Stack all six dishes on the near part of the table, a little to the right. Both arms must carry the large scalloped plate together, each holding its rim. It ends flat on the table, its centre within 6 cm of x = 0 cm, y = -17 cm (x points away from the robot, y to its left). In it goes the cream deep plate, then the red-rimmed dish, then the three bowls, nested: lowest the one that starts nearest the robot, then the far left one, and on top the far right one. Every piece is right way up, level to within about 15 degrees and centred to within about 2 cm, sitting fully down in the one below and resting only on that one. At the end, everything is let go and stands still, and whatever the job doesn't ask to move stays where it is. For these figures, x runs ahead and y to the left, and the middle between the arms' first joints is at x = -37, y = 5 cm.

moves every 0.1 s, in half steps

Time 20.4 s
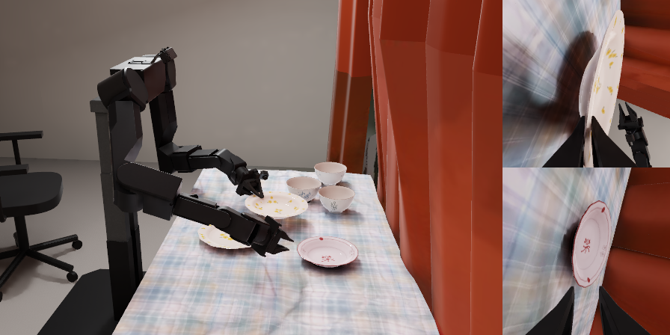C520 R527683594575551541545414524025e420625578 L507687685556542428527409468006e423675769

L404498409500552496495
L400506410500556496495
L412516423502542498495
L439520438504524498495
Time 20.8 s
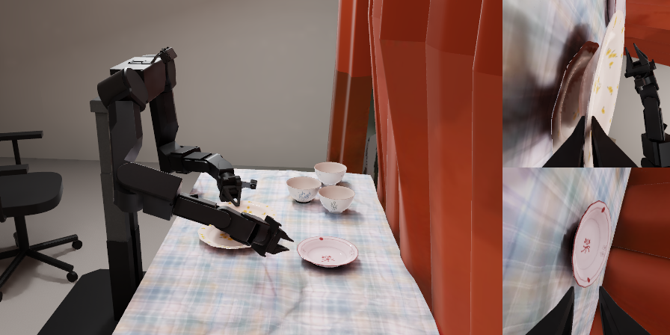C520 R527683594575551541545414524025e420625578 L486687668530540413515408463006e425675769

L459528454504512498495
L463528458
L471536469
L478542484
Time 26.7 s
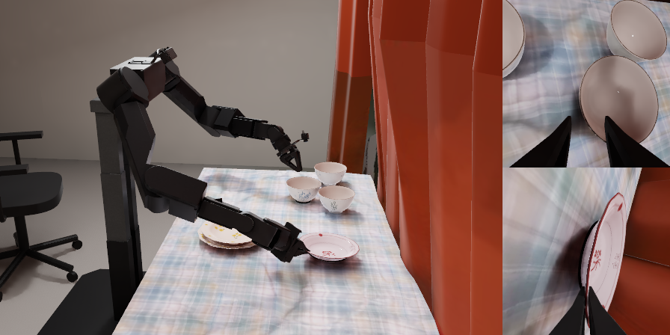C520 R541692600573555540548416526003e436631587 L546679736553574458470470409034e463640807

R508468503503500494498 L510480499
R508468503503500494498 L510480499
R510468503503500492498 L508482497
R508470499503500492498 L506486497
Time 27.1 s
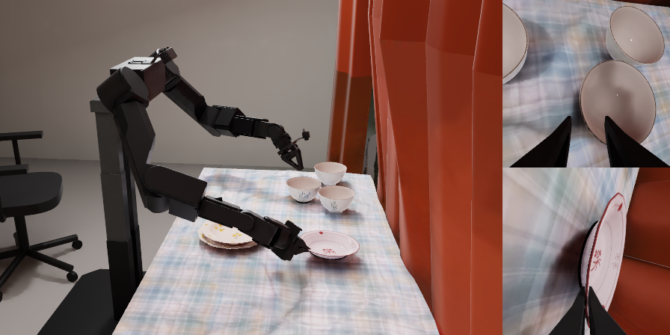C520 R541690601574554541548416525003e436631587 L547677736554573458470470409034e464639807

R506478495 L502494498
R501488494 L500496498
R502492498 L500496498
R502494502 L500496498
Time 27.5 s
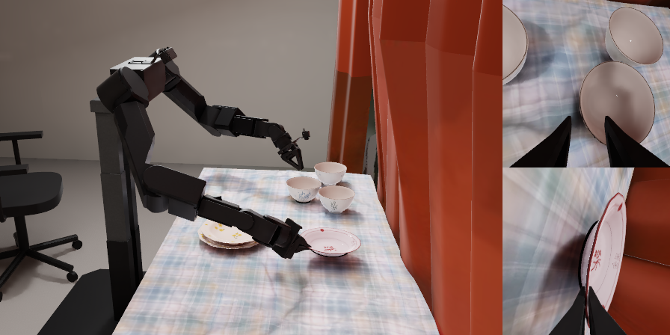C520 R542688600575552541546415525003e435630587 L547677736554573458470470409034e464639807

R502496502
hold
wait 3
R483496508500496500498
R465490516
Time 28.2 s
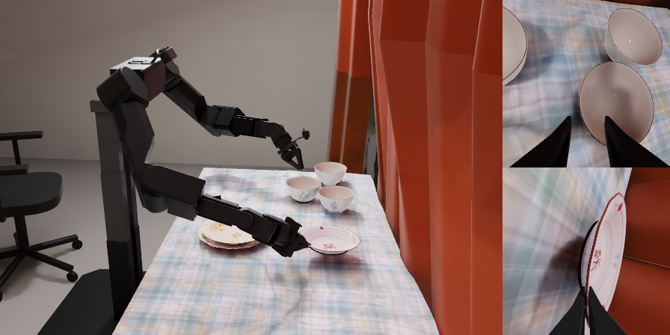C520 R542687601575552542545414524003e435630586 L547676736554573458470470409034e464639807

R433486529500488500498
R404490542500480500498
R379492557500470500498
R368486570502464500498
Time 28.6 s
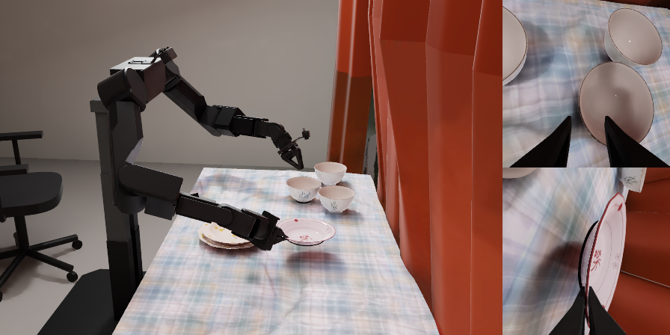C520 R522683608569550552541414530003e419626578 L547676736554573458470470409034e464639807

R367488572504464500498
R365492570504462500498
R364502568502464502498
R364510564502468502498
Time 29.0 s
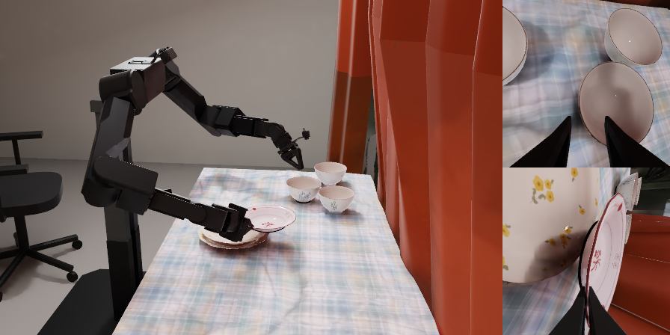C520 R497681621556547568530412536003e405618573 L547676736554573458470470409034e464639807

R379522557500476504498
R393536549499484506498
R422542538500492504498
R441548528500494504498
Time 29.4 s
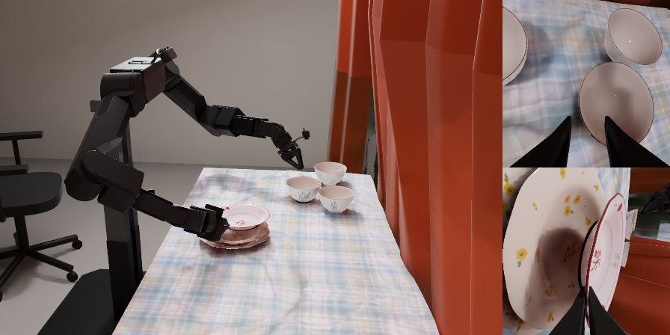C520 R481684628550547573527412538003e399615571 L547676736554573458470470409034e464639807

R463548516
R479548508
R486548503
R486548499499502506498
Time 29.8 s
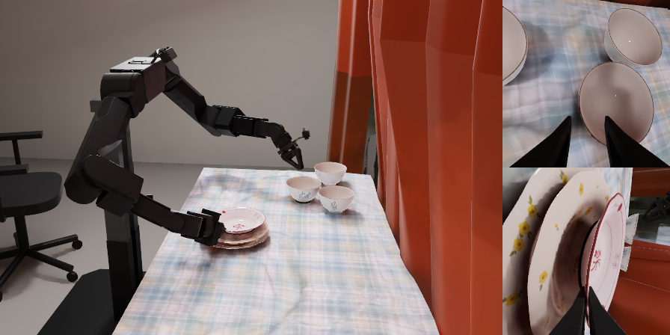C520 R478689630549546574526411538003e399618572 L547676736554573458470470409034e464639807

R486536499497502506498
R486526501
R486522503
R486520503
R486520503
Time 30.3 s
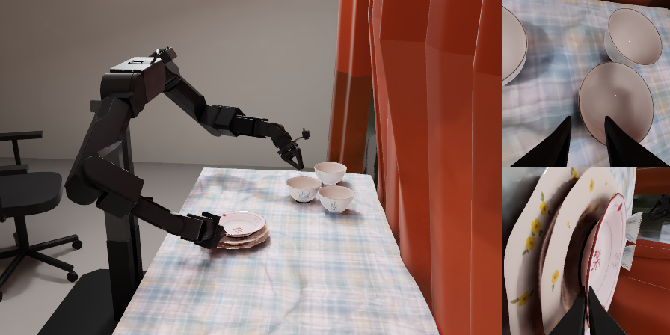C520 R478691629549547573527412539003e399619573 L547676736554573458470470409034e464639807

R486520503
R488516503
R494510503
R496506500
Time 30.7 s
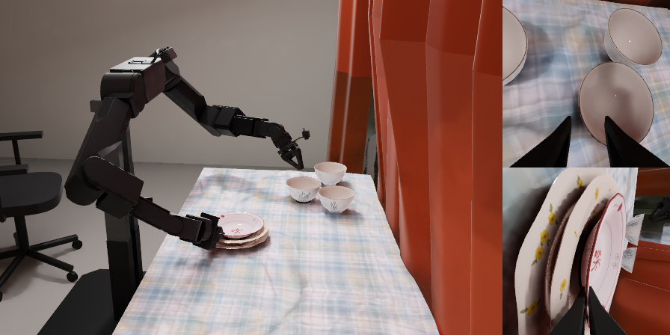C520 R476693630548548573528412539003e399620573 L547676736554573458470470409034e464639807

R496506500
R496506500
R498506500
R498504500
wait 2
R500498502500500500514 L510516495
R500494504500500500510 L521530490
R498490498502498500507 L528548495
R495488490 L527556487
